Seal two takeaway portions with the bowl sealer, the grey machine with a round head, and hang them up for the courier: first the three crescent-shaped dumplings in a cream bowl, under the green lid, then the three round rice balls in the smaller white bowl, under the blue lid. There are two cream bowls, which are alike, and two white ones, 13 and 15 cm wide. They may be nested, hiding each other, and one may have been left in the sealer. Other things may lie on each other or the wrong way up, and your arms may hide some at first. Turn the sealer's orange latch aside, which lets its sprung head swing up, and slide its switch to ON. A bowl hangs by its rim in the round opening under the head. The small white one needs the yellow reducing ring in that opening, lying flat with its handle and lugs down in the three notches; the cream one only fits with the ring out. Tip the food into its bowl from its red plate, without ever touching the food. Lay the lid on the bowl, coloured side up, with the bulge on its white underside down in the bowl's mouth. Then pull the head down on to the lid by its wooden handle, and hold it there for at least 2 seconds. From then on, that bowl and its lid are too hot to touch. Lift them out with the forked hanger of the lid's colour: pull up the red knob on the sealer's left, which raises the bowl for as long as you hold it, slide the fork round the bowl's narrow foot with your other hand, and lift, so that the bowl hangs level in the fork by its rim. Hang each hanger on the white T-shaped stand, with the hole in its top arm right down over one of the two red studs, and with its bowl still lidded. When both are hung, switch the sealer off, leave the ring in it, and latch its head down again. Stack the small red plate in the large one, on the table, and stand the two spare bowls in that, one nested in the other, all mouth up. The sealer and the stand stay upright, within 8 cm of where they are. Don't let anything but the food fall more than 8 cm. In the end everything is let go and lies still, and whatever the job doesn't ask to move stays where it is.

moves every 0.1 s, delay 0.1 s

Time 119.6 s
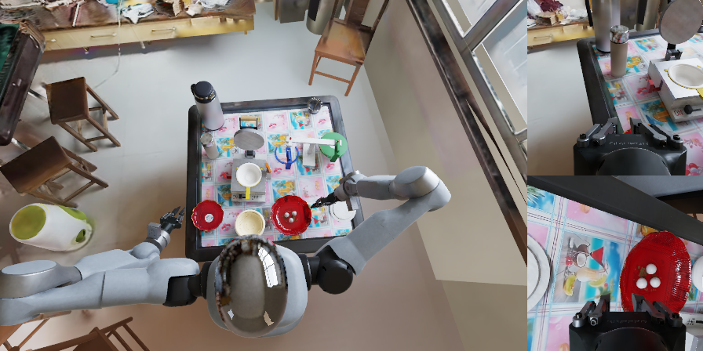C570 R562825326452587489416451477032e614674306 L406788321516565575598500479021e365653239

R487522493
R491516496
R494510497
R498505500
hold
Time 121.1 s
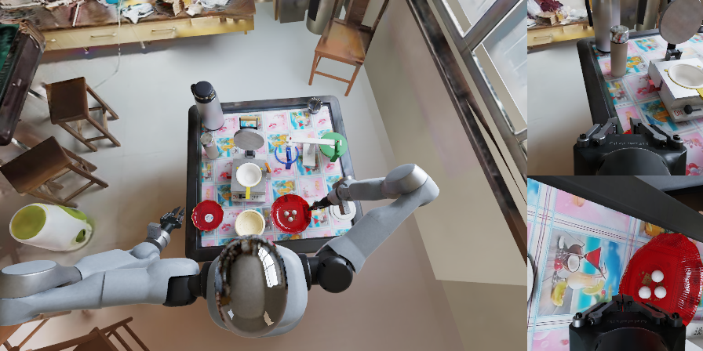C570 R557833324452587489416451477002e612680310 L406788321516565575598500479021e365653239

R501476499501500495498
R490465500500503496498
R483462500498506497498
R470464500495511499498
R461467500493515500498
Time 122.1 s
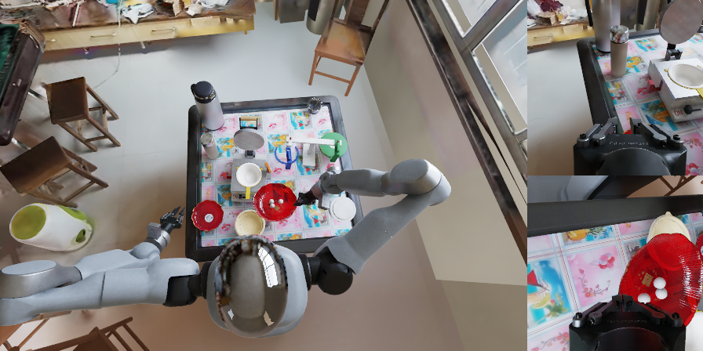C570 R534807325456589490412459522002e607662307 L406788321516565575598500479021e365653239

R452479498491517500498
R452481498491517500498
R452483498492518500498
R451485497491518500498e485504514
R451486496491518500498e486508516
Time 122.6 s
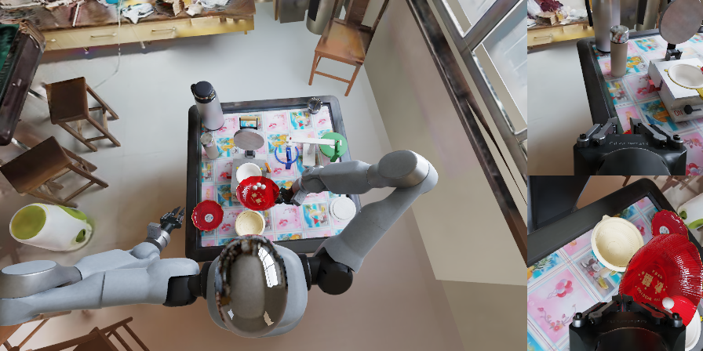C570 R510797325453588493427466559002e597658313 L406788321516565575598500479021e365653239

R449489497491519500498
R448491497490519500498
R453494497491517500498
R458495500493515500498
R472497499496509500498e490513512
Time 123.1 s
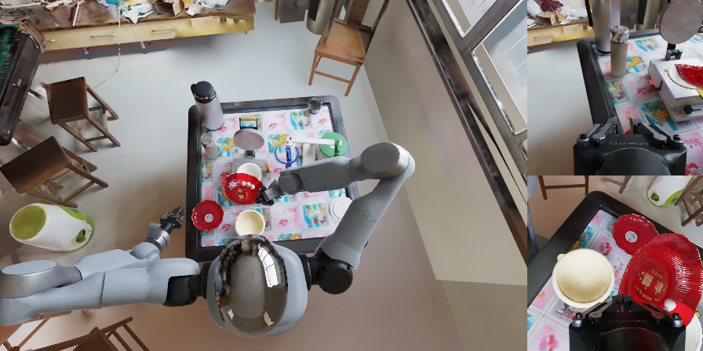C570 R486792324452587495453479586002e588662322 L406788321516565575598500479021e365653239

R484498499498504500498e497510507
R494499499
R497499501
hold
hold
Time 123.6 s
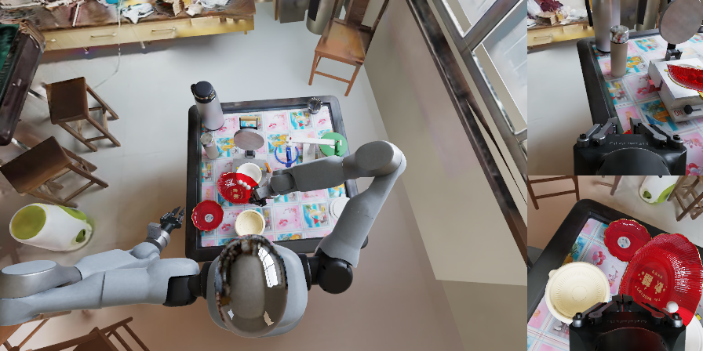C570 R480791324451587495458482589002e586666325 L406788321516565575598500479021e365653239

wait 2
R498499502497500501498
R497498505493499503498
R497496512489499504498
R499495517488500505498
R501493520488501506498
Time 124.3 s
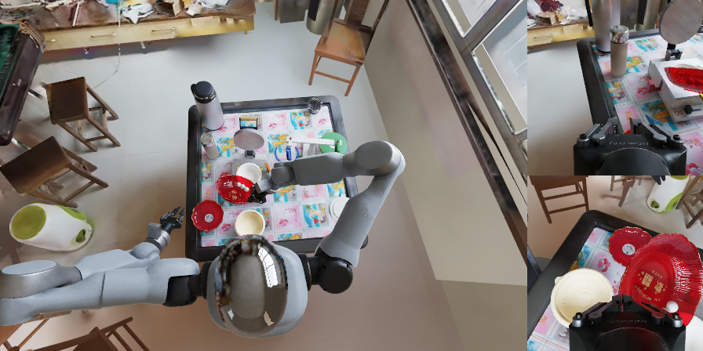C570 R479790325448584483456492590002e586668326 L406788321516565575598500479021e365653239

R505492518487501506498
R506491519488502506498
R506491520488502506498
R507491520487501507498
R508492521488501507498
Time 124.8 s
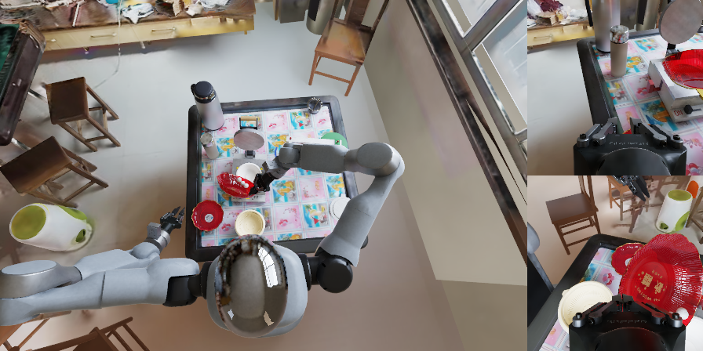C570 R481785331440571464456509590002e589675327 L406788321516565575598500479021e365653239

R509493522488502506498
R508492521488501506498
R508493522488501506498
R507494522488501506498
R508495521488501506498
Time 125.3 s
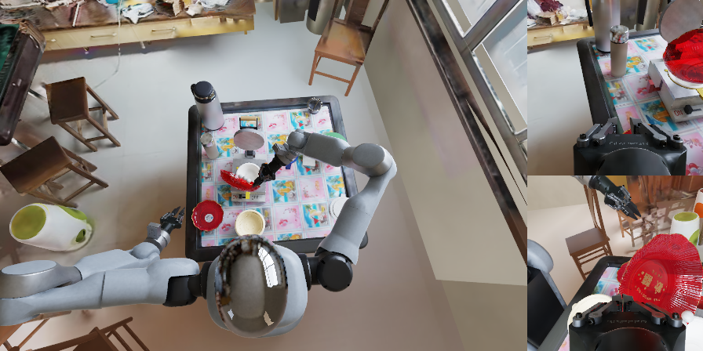C570 R485780340433554449455525586002e589686329 L406788321516565575598500479021e365653239

R508496521488501506498
R506498517491501504498
R503500512495501503498
R501499506
R500500502
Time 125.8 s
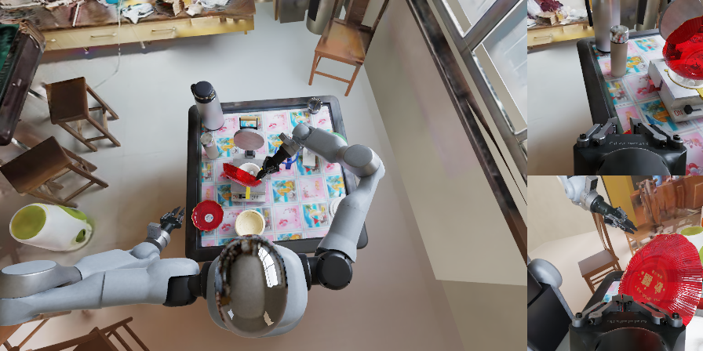C570 R488778347429540442453535581002e585696332 L406788321516565575598500479021e365653239

hold
hold
hold
R509501493506499498498
R519502487512497496498
R535504477520495494498
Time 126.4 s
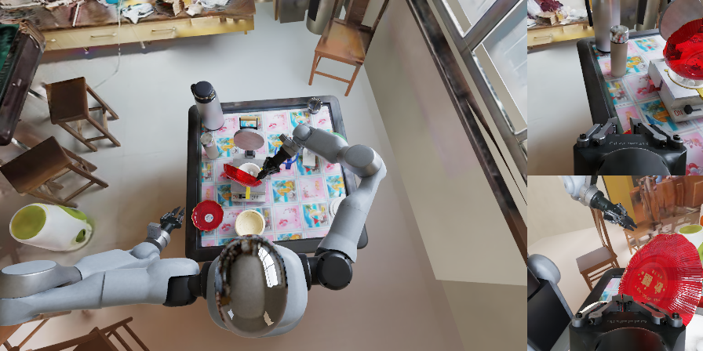C570 R490779346430544444453531583002e588693330 L406788321516565575598500479021e365653239

R544510469526494493498
R547514463528494493498
R546518461528493493498
R545520460528493493498
R544522460528494493498
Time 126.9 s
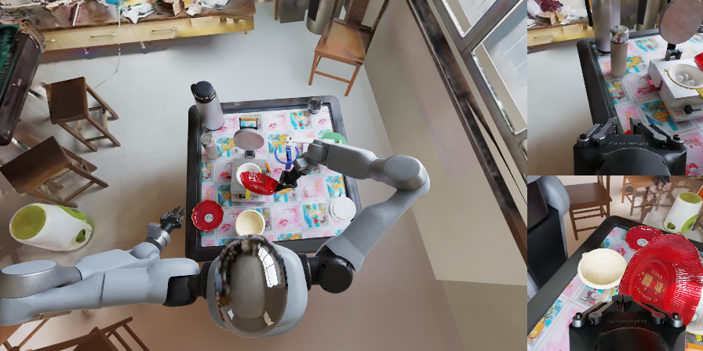C570 R513789334444576468446495584002e609677311 L406788321516565575598500479021e365653239

R541524460526494494498
R538527461525494494498
R535531464523495495498
R532534464521496496498e538551416
R530539467519497496498e526543425
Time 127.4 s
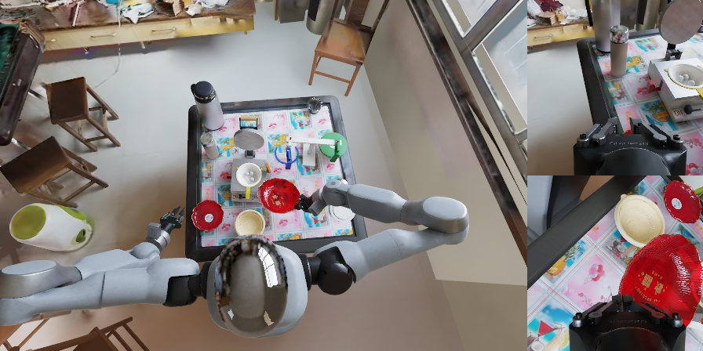C570 R536805319458590505433465566002e629680282 L406788321516565575598500479021e365653239

R527541469517498498498
R528541472517497497498
R533545470516497495498
R522540474507498496498
R508532486
